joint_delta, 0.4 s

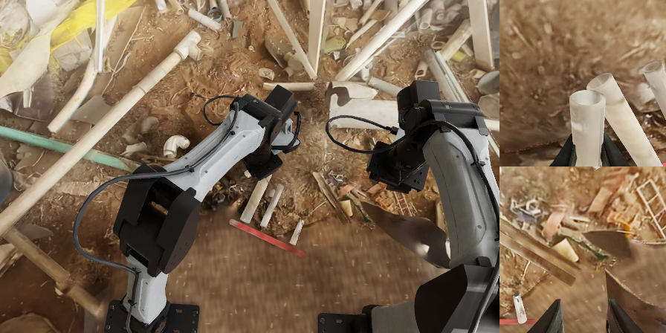R joints -2 96 85 -80 0 19, 295 -241 148, -1 1 -100, -37 -93 0, 30. L joints -31 119 97 -66 0 20, 344 19 67, 2 -2 -100, -79 -62 -1, 17. Camera 49 17 801, 38 3 -93, 6 -100 -1

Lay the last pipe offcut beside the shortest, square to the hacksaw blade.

R497504503502500496501 L409414410533488249483
